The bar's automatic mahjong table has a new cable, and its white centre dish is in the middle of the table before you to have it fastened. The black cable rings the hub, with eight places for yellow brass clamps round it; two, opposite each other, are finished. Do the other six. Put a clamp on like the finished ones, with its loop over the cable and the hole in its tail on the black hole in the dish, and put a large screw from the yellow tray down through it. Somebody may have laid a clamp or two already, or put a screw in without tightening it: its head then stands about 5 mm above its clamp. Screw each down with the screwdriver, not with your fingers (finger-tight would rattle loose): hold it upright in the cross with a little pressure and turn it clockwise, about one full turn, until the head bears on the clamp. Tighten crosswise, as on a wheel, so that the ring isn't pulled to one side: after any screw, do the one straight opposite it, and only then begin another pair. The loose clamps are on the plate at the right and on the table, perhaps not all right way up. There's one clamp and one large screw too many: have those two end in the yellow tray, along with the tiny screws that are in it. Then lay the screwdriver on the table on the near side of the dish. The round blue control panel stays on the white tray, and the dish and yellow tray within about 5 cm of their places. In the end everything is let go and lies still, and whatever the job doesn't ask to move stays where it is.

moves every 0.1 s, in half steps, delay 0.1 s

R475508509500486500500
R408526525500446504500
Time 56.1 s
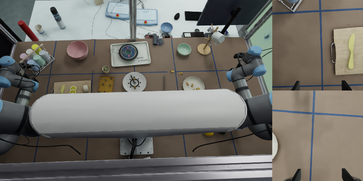C568 R701808407511599491599490511088 L297809380499599487600501500088

R313552536501394508500
R211576532500344515500
R245566521502364514500
R200572493502348519500
R276552486500390515500
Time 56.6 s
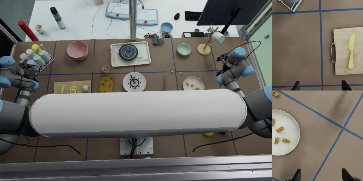C568 R671816411509600497577495564088 L297809380499599487600501500088

R262552464500386520500
R296542458501404517500
R347528464500428515500
R399518474500452511500
R443508485501474506500
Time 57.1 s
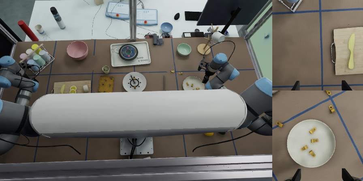C568 R641823407501600500537500593088 L297809380499599487600501500088

R471504493502486504500
R485500496501494502500
R493500499
hold
hold
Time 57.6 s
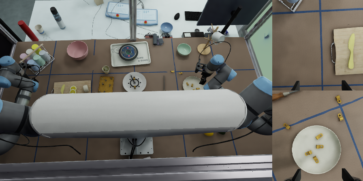C568 R637823406500600500531500595088 L297809380499599487600501500088

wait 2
R506516499500492500500
R515558495500472500500
R530612485499446498500
R545660472499424498500
R553676462500414500500
R550656461500422500500
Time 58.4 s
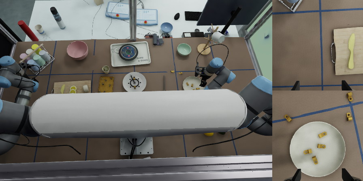C568 R641837404500600500508500600088 L297809380499599487600501500088

R538612468500444500500
R527568477500466500500
R516538487500482500500
R510518493500492500500
R506510498
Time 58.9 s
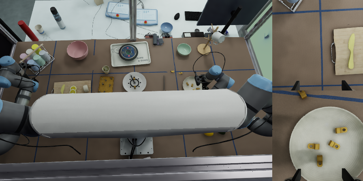C568 R645850400500600500484500599088 L297809380499599487600501500088

R504506498
R504504498
hold
hold
hold
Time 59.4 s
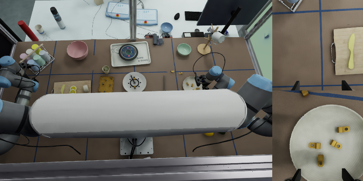C568 R646851400500600500484500599088 L297809380499599487600501500088

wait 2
R496502500500500500460
R491506500500500500460
R489510500500500500460
R487512499
R487514499500498500460
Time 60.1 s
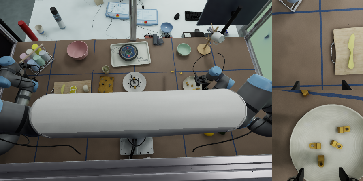C568 R645852400500600500484500599055 L297809380499599487600501500088

R487512501500498500466
R487512501500498500480
R490510502500498500480
R492510501500500500486
R494510502500500500495
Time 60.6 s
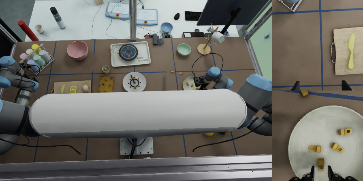C568 R644853400500600500483500599028 L297809380499599487600501500088

R496510502
R496510502
R498508501
R498508501
R498508501
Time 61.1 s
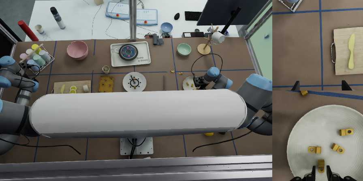C568 R644855400500600500484500599028 L297809380499599487600501500088

R496508502
R496508502
R496508502
R496508502
R496508502
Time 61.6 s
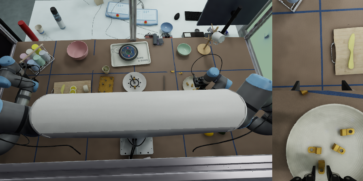C568 R644856400500600500484500599028 L297809380499599487600501500088

R496508502
R496506502
R496504502
hold
hold
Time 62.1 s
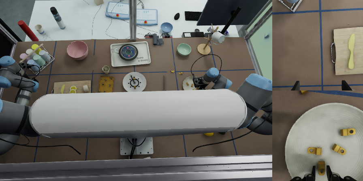C568 R643857400500600500483500599028 L297809380499599487600501500088

hold
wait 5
R502498499500500500473
R502498499500500500473
R502498499500500500473
hold
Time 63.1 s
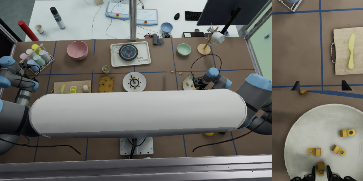C568 R643857400500600500483500599018 L297809380499599487600501500088

R502498499500500500482
R502498499500500500485
R500470500500500500485
R500440500500500500485
R490422502500496500490
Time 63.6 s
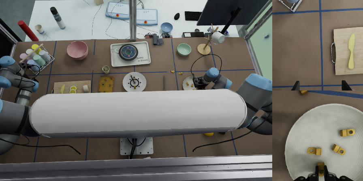C568 R643855400500600500483500599015 L297809380499599487600501500088

R479414502500490500490
R460414504500490500490
R444416507500492500490
R452436505
R463456505
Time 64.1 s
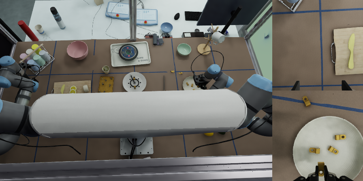C568 R639843400500600500480500598015 L297809380499599487600501500088

R476476504
R486488504
R492494501
R494498502
hold
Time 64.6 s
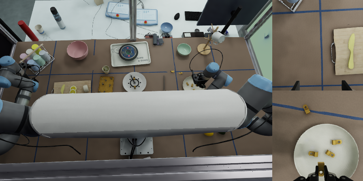C568 R636839401500600500479500598015 L297809380499599487600501500088

hold
hold
hold
R504502498
R504502498
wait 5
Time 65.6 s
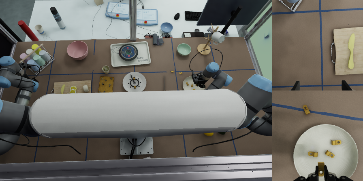C568 R636839401500600500479500598015 L297809380499599487600501500088

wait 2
R488502507
R459510522
R413520546
R356530569
R295534589
R234534600
R276524578
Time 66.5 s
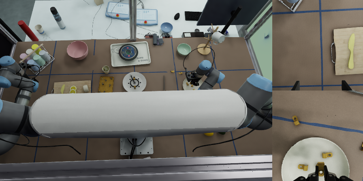C568 R617843410500600500479500598015 L297809380499599487600501500088

R237516573
R303508549
R254500546
R206486536
R254484526
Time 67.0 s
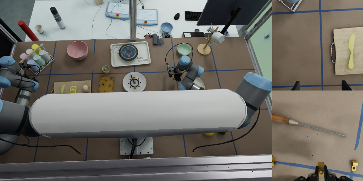C568 R581845419500600500479500598015 L297809380499599487600501500088

R216468514
R290472504
R259458493
R244444483
R294452483
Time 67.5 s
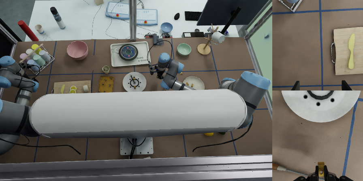C568 R544841421500600500479500598015 L297809380499599487600501500088

R291444475
R315444471
R349452474
R393464479
R433476487
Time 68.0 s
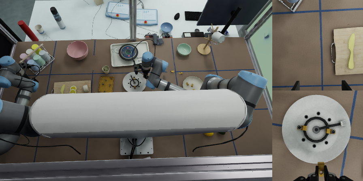C568 R516833417500600500479500598015 L297809380499599487600501500088

R464486492
R481492495
R488496498
R493498499
R496498500
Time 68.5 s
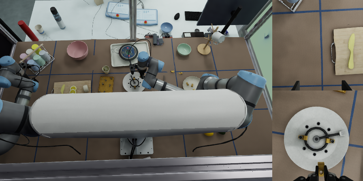C568 R512832416500600500479500598015 L297809380499599487600501500088

hold
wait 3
R495528489500508500490
R485576470500524500490
R480602459500530500490
R484592463500528500490
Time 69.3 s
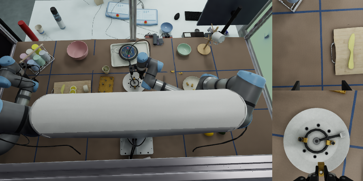C568 R510836414500600500484500599015 L297809380499599487600501500088

R491566474500520500490
R497540484500512500490
R500520491
R503512497
R504506498
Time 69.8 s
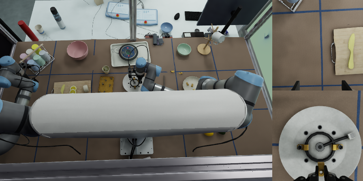C568 R508844411500600500493500600015 L297809380499599487600501500088

R502504499
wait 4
R500502500
R500506500
R500510500
R500512500
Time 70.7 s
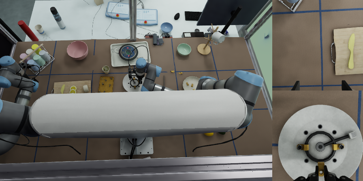C568 R509845411500600500493500600015 L297809380499599487600501500088

R500512500
R500512500
R500512500
R500510500
R500510500
